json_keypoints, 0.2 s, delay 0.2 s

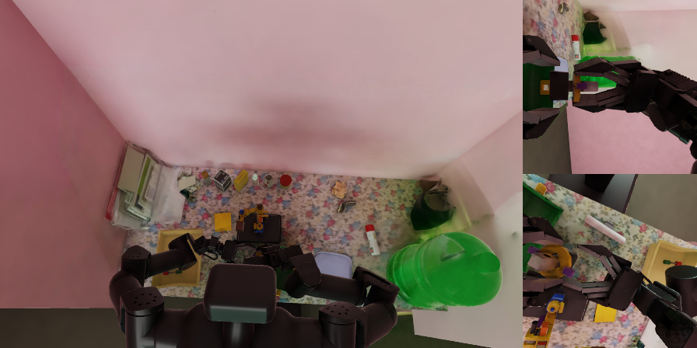R 242 -38 191, 9 41 -91, 94 26 22, 45. L 246 -6 155, -18 -98 5, -98 18 -1, 57. Camera 65 -43 1399, 40 2 -92, 6 -100 1
{"right": {"points": [231.0, -87.4, 299.3, 211.3, -46.5, 183.5, 272.8, -29.3, 197.6]}, "left": {"points": [268.5, 112.0, 149.2, 208.5, 1.3, 154.7, 284.3, -12.9, 155.1]}}

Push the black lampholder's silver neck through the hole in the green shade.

{"right": {"points": [231.1, -87.3, 299.4, 232.4, -40.5, 188.5, 251.5, -35.1, 192.8]}, "left": {"points": [267.3, 101.2, 148.9, 207.1, -9.5, 154.2, 283.3, -23.8, 154.6]}}
